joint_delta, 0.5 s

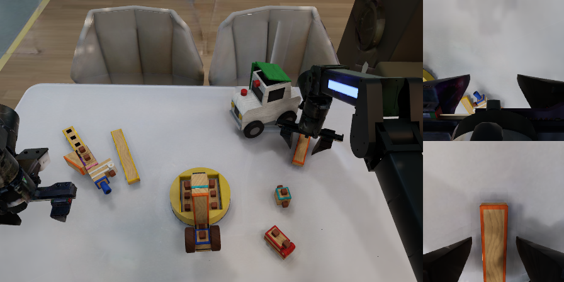R joints -4 171 142 -58 1 25, 520 -284 18, 0 -1 -100, 47 88 -1, 56. L joints 7 104 56 -40 0 12, 295 304 177, 1 0 -100, 3 100 0, 78. Camera 5 27 702, 64 -7 -76, -11 -99 0

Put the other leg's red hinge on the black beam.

R499501488520500500444 L500500500500500500501
